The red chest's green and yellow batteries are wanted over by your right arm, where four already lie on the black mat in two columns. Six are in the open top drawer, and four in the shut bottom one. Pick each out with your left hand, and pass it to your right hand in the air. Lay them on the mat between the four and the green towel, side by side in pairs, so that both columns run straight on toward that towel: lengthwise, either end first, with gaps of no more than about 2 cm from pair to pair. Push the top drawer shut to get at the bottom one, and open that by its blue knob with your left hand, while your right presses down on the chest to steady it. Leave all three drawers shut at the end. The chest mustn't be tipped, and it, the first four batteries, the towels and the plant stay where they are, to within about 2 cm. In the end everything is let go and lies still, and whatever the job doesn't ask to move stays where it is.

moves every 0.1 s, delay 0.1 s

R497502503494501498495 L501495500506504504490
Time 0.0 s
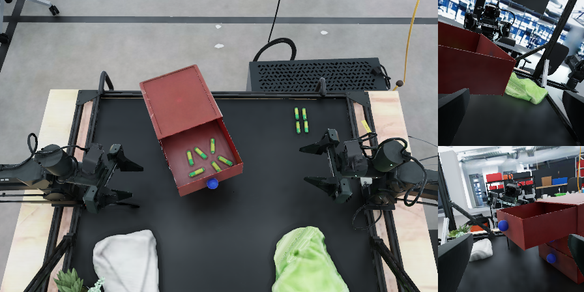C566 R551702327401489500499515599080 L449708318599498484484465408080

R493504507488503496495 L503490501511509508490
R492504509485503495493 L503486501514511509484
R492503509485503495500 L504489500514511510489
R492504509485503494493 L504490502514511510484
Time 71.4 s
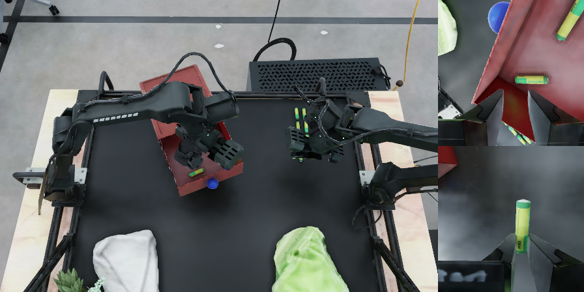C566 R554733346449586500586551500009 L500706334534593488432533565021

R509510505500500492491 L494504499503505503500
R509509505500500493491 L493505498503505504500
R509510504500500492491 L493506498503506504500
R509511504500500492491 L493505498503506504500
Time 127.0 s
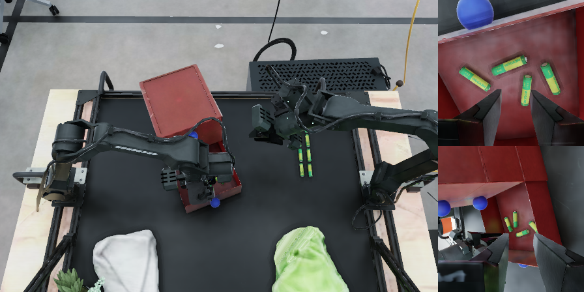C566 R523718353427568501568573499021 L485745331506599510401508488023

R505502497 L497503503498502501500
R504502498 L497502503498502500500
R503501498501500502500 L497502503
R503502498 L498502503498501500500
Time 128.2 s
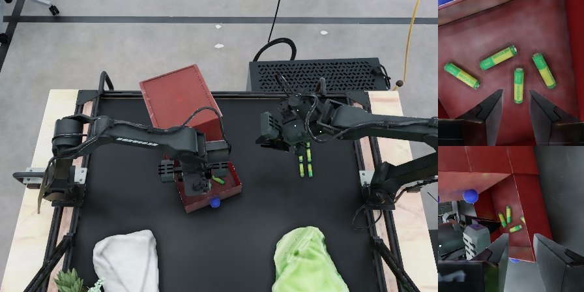C566 R527722350425566501566575500021 L483748335505600502400505492022

R502500499 L499502502
hold
hold
hold
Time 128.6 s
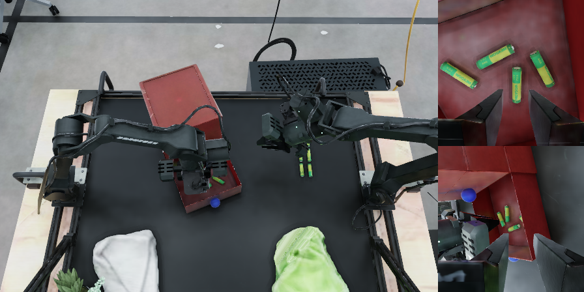C566 R528722349424565501565576500021 L482748335504600501400504493022

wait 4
L500506500
L500512499
L500515498500499500500
L500511499
L500511499
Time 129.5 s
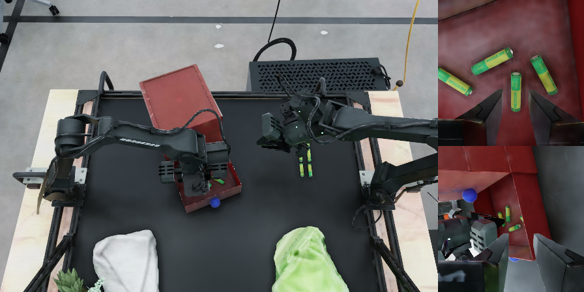C566 R528722349424565501565576500021 L482752335504600501400504492022

L501513500
L501512500
L501509500
L500507500
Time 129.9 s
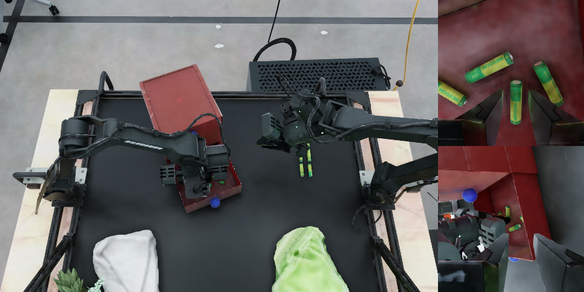C566 R528722349424565501565576500021 L482757335504600501400504492022

L500505500
L500503500
L500501500500499500479
L500501500500499500479
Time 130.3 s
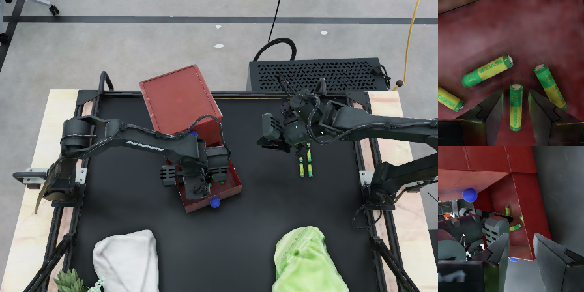C566 R528722349424565501565576500021 L482758335504600501400504492010

L500500500500500500490
L499500500500500501492
L500500500500500500492
L501500500500500500492
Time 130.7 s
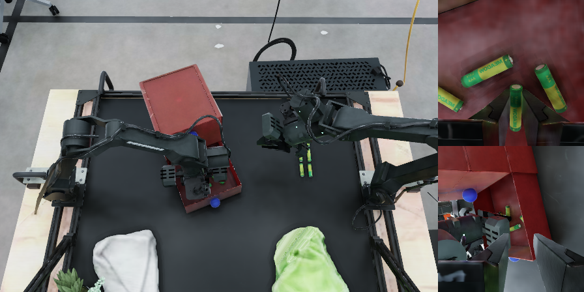C566 R528722349424565501565576500021 L482758335504600501400504491009

L503495500500501495492
L505489500500501490492
L506486500501501489492
L507487500501501490492
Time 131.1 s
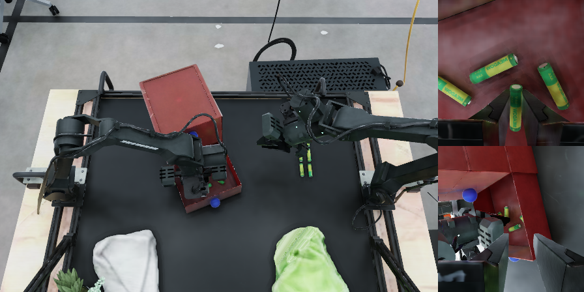C566 R528722349424565501565576500021 L484755335514599501401514492009

L509488500501501491492
L510488501501501492492
L510489501500501492492
L510489501500502492492
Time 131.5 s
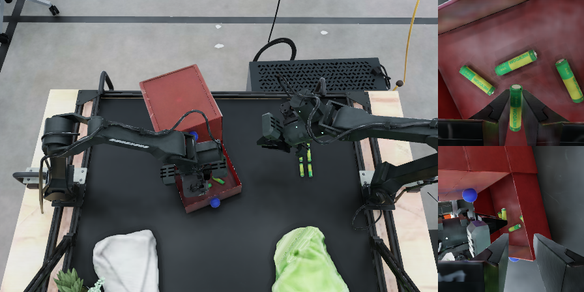C566 R528722349424565501565576500021 L487751335524597502403524493009

L511489501500501493492
L511489500501501493492
R498505499500500502500 L511489501501501492492
R495510497500500505500 L511489501500501491492
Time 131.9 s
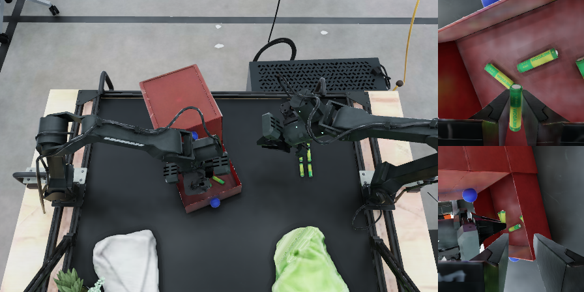C566 R528722349424565501565576500021 L491747335534594501406534495009

R494513496500500505500 L512489500500501490492
R494511496500500505500 L511490500501501491492
R495512496500500505500 L511490501501501491492
R495513496500500505500 L511489501501502491492
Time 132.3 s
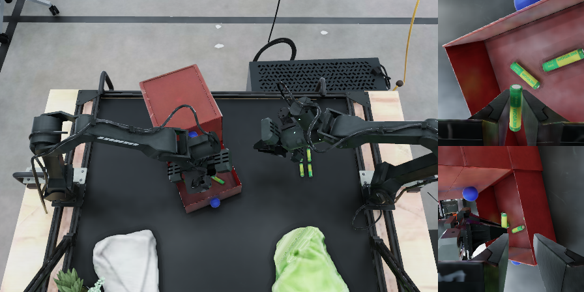C566 R525727348419559501559581500021 L496743336547588501412547497009

R494513496500500505500 L512488501500502490492
R494513496500500505500 L511489500500501491492
R494508496500500506500 L510490501500501492492
R493503496500500507500 L510490501501501492492
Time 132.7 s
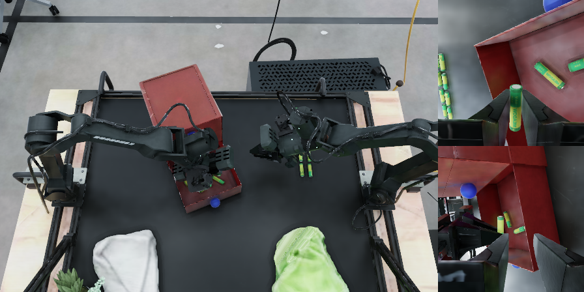C566 R523731346415553501553585500021 L500740336556583500417556498009

R493502495500500507500 L509490501501501492492
R494502495500500506500 L508492500501501493492
R495502496500500506500 L507493500500501494492
R496501497500500505500 L505494500500501496492
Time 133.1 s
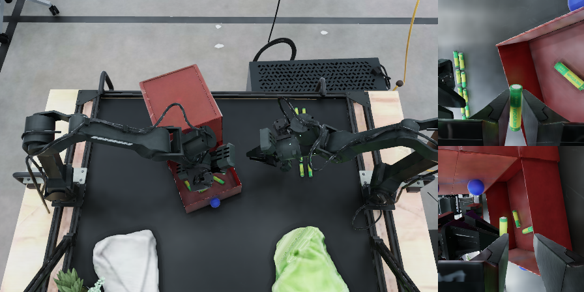C566 R520732345411545501545589500021 L504737336564577500423564500009

R494498496500500507500 L507492501500501494492
R491494495500500509500 L510490500501501492492
R490492494500500511500 L511489500501501491492
R491492494500500511500 L510489501501501491492
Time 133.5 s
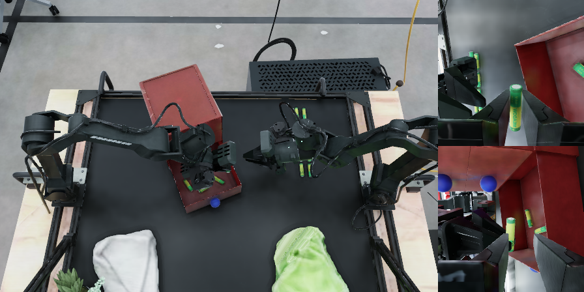C566 R517731343406535501535594501021 L507734336571571499429571501009

R491492493500500511500 L511488501500501491492
R494495496500500506500 L507492501500501494492
R498498499 L503497500
hold
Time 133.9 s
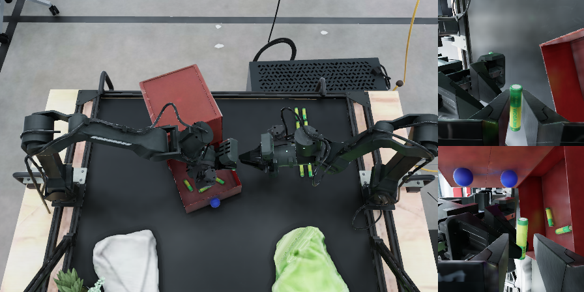C566 R514728341403524502524597500021 L511730336577563498437577502009

hold
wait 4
R494502500
R488503500
R487503500
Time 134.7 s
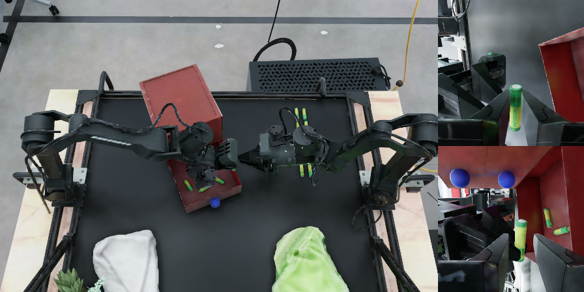C566 R513729341403524502524597500021 L511730336577563498437577502009

R491503500
R493503500
R495502499
R497501500
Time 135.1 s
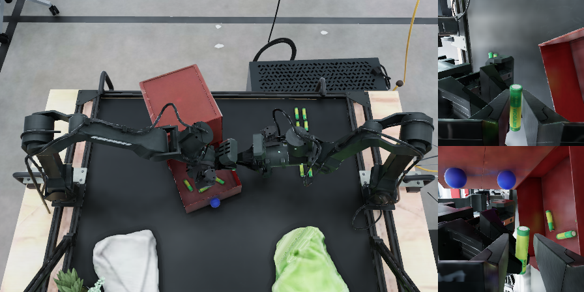C566 R509730341403524502524597501021 L511730336577563498437577502009

R499501500500501500478
R500501500500501500478
R500501500500500500490
R500500499500500500491
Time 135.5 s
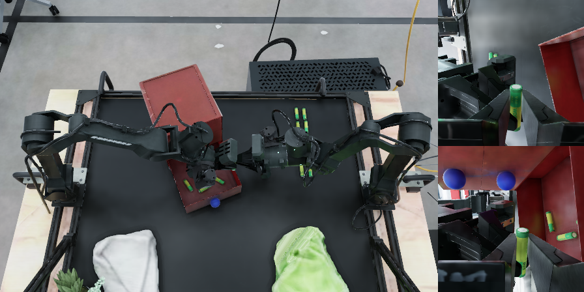C566 R509730341403524502524597500009 L511730336577563498437578502009

R500500500500500500491
R500500500500500500491
L500500499500500500514
L499500500500500500513
R501500500 L498498500500500500511
R502500500 L496497500
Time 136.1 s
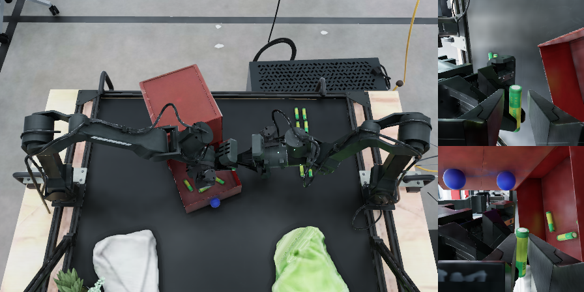C566 R509730341403524503524597500009 L510730336577563498437578502021

R507503500500500496491 L495498501499497502500
R512506499500500492491 L494502500498495504500
R515508498500500490491 L493503500497494505500
R513507498499500490491 L494501500497495504500
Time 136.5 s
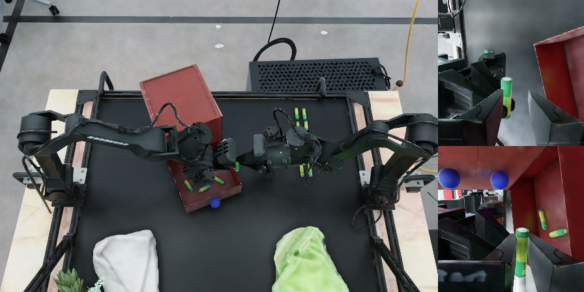C566 R513731341405532502532595500009 L508730336575567501433575497021

R513507499499500490491 L495502501497494504500
R513506499500500490491 L496505501497493505500
R514507499500500490491 L496506500497492506500
R513506498500500491491 L496507500497493506500
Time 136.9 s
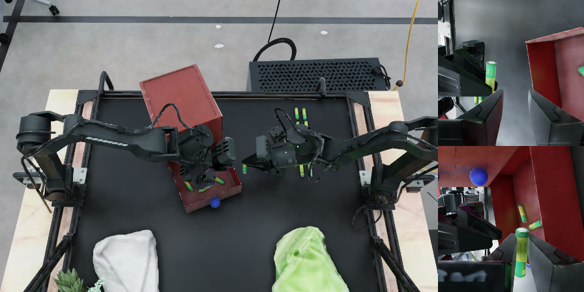C566 R518733340410543502543590500009 L506732337570571504430570489021

R513506498500500491491 L495507501497493506500
R514507498500500491491 L495506502496492506500
R514507499500500491491 L496506501496492506500
R514507499500500490491 L496506501497492506500
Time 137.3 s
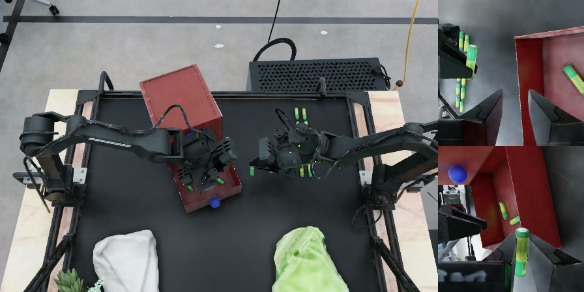C566 R523736339416554502554584500009 L505734337563577508426563479021

R513506499500500490491 L496506500497493506500
R514506499500500490491 L495507501496492506500
R514506499500500491491 L495506500496493505500
R514506498500500491491 L495507500497493505500
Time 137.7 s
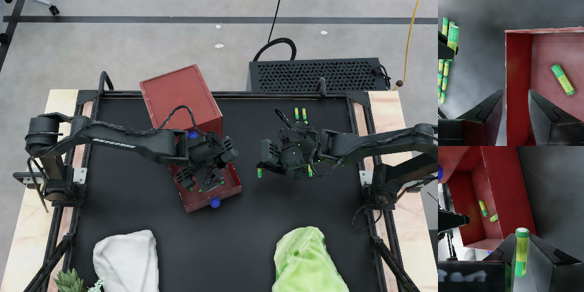C566 R529738338425566501566575500009 L502737337555583511423555467021

R514506498500500490491 L495507500498494505500
R514506499500500490491 L496507501497494505500
R513506499499500491491 L496507501497494505500
R513506499499500491491 L496507501497493505500
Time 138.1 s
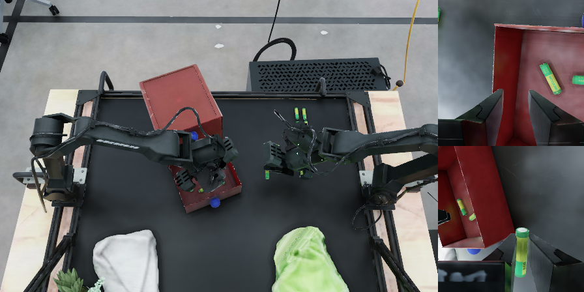C566 R535740338434575501575566500009 L501739337548587512423549459021

R514506498500500490491 L495506500497493505500
R514506498500500490491 L495507500497493506500
R513506499500500491491 L496506500497493505500
R513506499500500491491 L496507501497493506500
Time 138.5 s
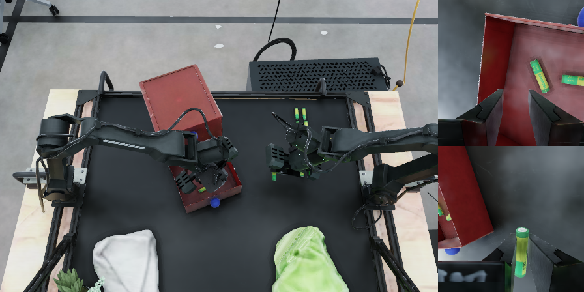C566 R540742337445583501583555499009 L499742337540591514424541449021

R514506499500500490491 L497507501497492506500
R514506499500500490491 L496507500496492506500
R514506498500499491491 L497506501496492506500
R515507498500500490491 L498505501497492506500
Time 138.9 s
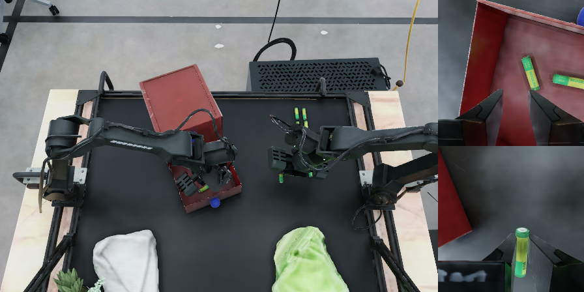C566 R546744337456590500590544499009 L498745338531594514427533440021

R515507498500500490491 L498505500497493506500
R514506499500500491491 L498504500496493506500
R514506499500500490491 L498503500496492506500
R514506499500500490491 L498502500496492506500
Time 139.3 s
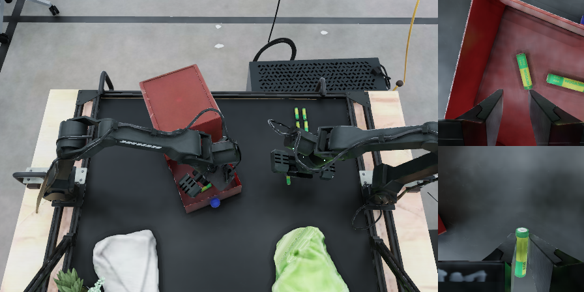C566 R551746336467594500594533500009 L497746338522597512431525432021

R514506498500500490491 L499502500497492506500
R515507498500500490491 L499502500497492506500
R514506499500500491491 L499502500496492506500
R513506499500500491491 L499501500496493505500
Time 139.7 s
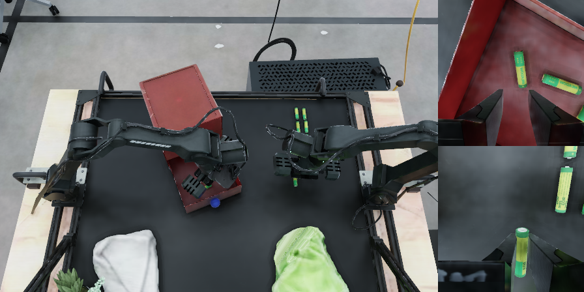C566 R557749335481598500598519500009 L497747338511599510438515423021

R512505498500500491491 L499502499497493505500
R512505498500500492491 L499502500497494505500
R510504499500500494491 L499501500498495504500
R506505500500500496491 L500500499499497502500
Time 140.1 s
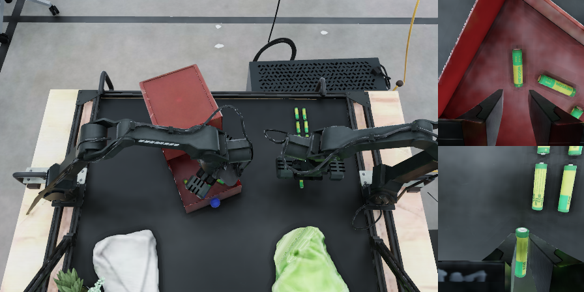C566 R562750335492600500600508500009 L496748338504600507444508418021

R504508500 L500500500499498501500
R503509500500500498491
R503508499 L500500500499499501500
R502507500500500498491 L500500499499499501500
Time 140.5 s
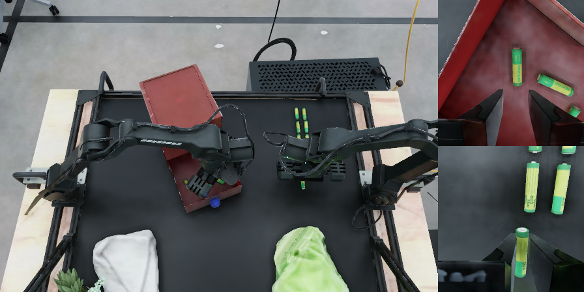C566 R563753335494600500600506501009 L496748338503600506446507416021

R502506500 L500501500500499501500
R502506500 L500500500500499501500
R503506499500500498491
R502505500 L500500500499499501500
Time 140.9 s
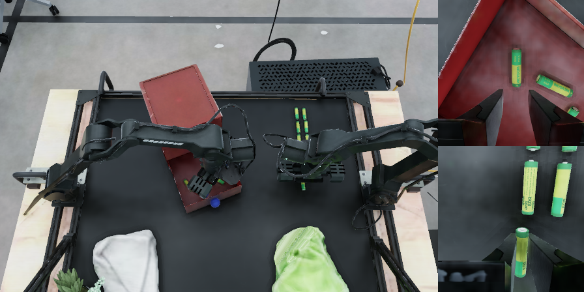C566 R563755335496600500600504501009 L496748337502600506446506416021

R502505500
R502506499499501499491
R502506499499501498491 L500500500500499501500
R502505500
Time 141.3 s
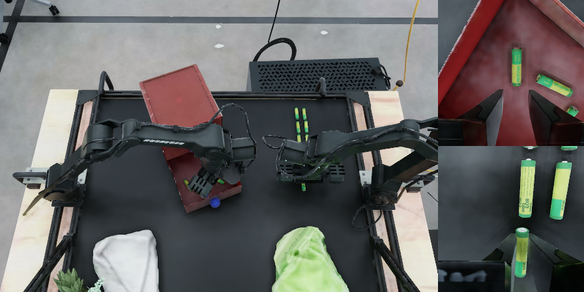C566 R564757334497600500600503500009 L496748338501600505447505415021

R502505500 L500500500500498501500
R502505500500500499491
R502505499
R501503500
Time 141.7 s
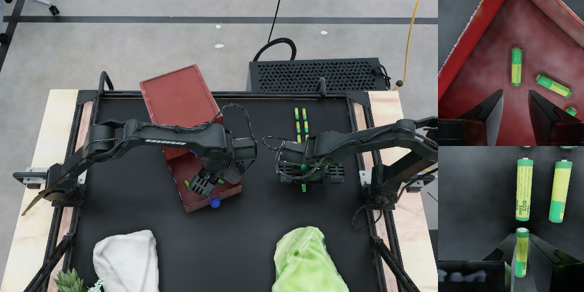C566 R565759334499600500600501500009 L496748338499600505449504414021

hold
hold
hold
R501501500500500499514 L500503499
R501501500500500499510 L500507499
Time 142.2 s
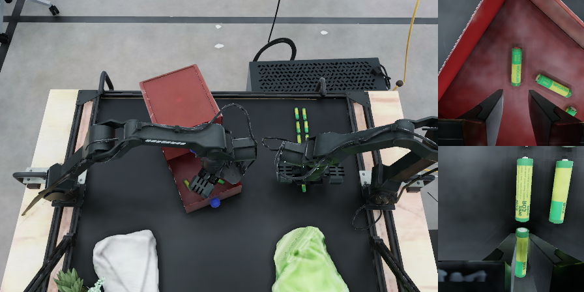C566 R565760334499600500600501500010 L496748338499600505449504414021

R499494500500500500507 L500509499
R500489499 L500509499
R499485499 L500509500499500500500
R499486500 L500509500
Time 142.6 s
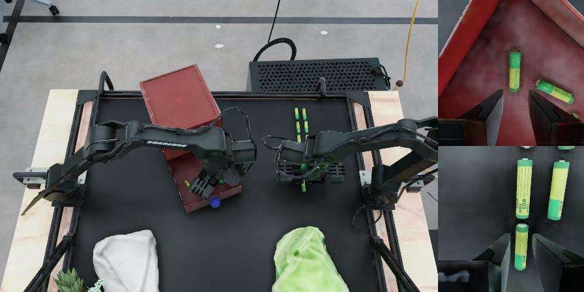C566 R565756334500600500600500500019 L496752337499600505449504414021

R494488499500500504500 L500509500
R490490498500500508500 L500509500
R488490497500500511500 L500510501
R488491498500500511500 L500509501
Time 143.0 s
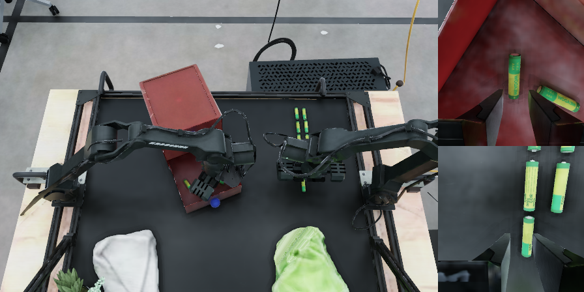C566 R562752334492600500600508500019 L496755337499600504449503414021

R488493498500500510500 L500507502
R487494498500500510500 L500507501
R486494497500500511500 L500505501
R486494497499500511500 L500503500
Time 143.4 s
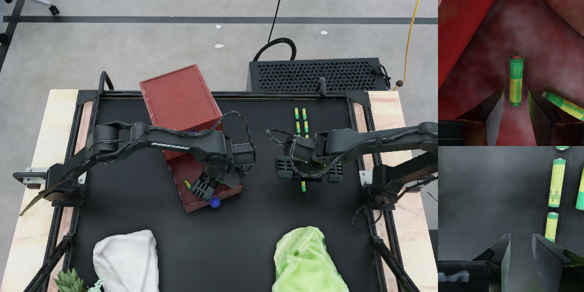C566 R557749334478598501598522500019 L496758338499600504449503414021

R486493497499500511500 L500501500500500500479
R486493498500500511500 L499501500500500500479
R487494498500500511500 L500500500500500500490
R487494497500500511500 L500500500500500500492
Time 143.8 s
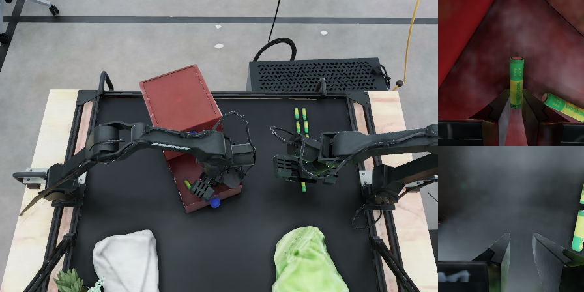C566 R551747333461592501592539500019 L496758338499600504449503414009

R487494497500500511500 L500500500500500500492
R486493497500500511500 L501495500503505496492
R487493497500500511500 L502490499505511492492
R487493498500500511500 L505487499507514490492
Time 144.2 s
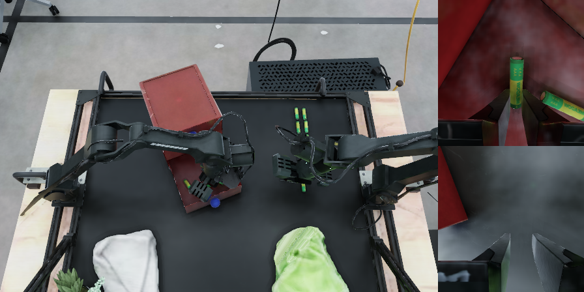C566 R546744332449586501586551500019 L496757337503600506446506416009

R487494497499500511500 L506487499507514489492
R487494497499500511500 L507487499507513490492
R486493498500500511500 L508486499506512490492
R486493498500500511500 L508486500506511491492
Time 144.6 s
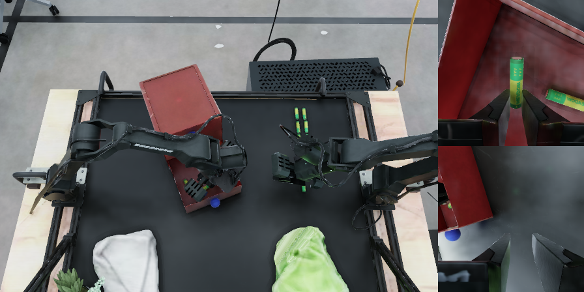C566 R540742331436577501577564500019 L499752337519597512433522429009

R486493497500500511500 L508487500505511491492
R487494497500500511500 L508488499505510492492
R488495497500500511500 L509487500505511492492
R487494498500500511500 L509487500506512491492
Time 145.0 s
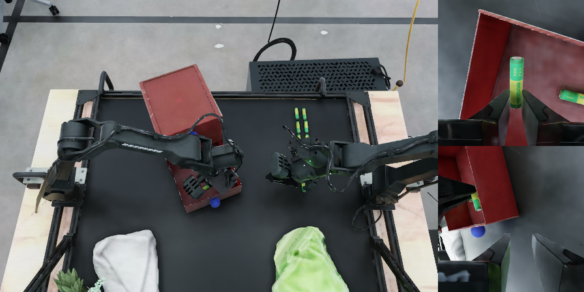C566 R535739330425566501566575500019 L502747337533593514426535442009

R487494497500500510500 L509487499507513490492
R487494497499500510500 L509487499507513489492
R492497498499500506500 L505492499504508494492
R493497499500500506500 L505492500503507494492
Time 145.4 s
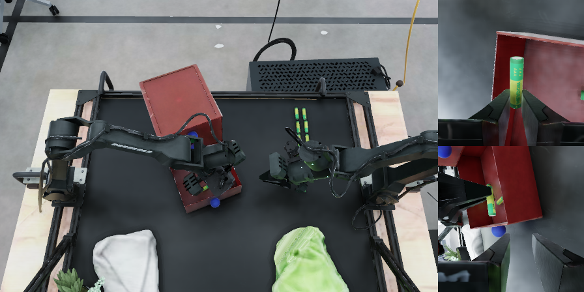C566 R529737329416555502555584500019 L506743336547587515423549458009

R492496498500500508500 L506491499504509493492
R493496499500500507500 L506492499504508493492
R492495498500499507504 L506491500505509493492
R490494498500500508500 L507489499505511491492
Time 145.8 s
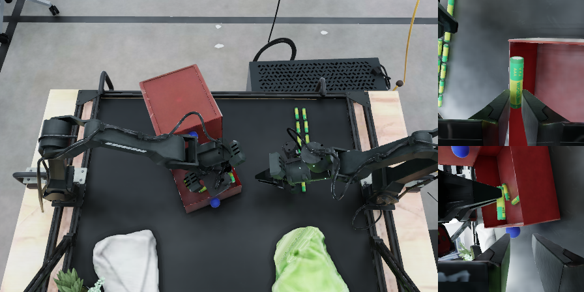C566 R526735329412547502547588500019 L508740336556582513424557469009

R488491498500500510500 L509487499507514489492
R488491497500500510500 L509487499507514489492
R488491498500500510500 L508487499507513490492
R488491498500500511500 L508486499506513490492
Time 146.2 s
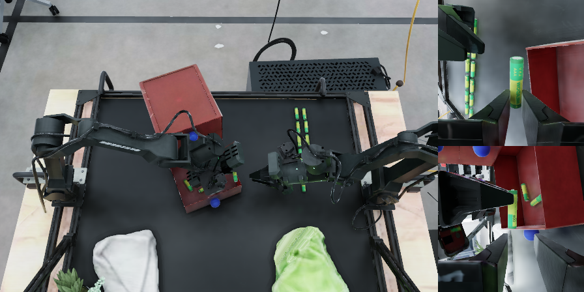C566 R521732328406535502535594500022 L511735336569572508429569488009

R491493498500500508500 L507490499505510492492
R494495499500500506500 L505492499504508493492
R497498499 L502496499502504497492
hold
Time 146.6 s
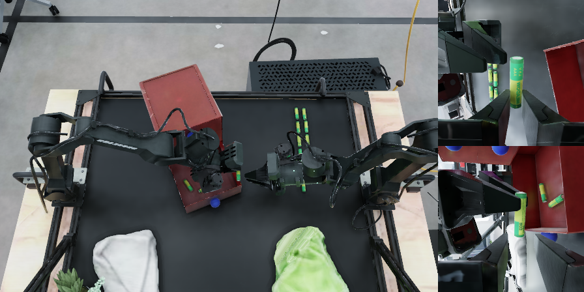C566 R518729328403524502524597501022 L514731335577563502437577502009

hold
hold
hold
R494502501
R488504501
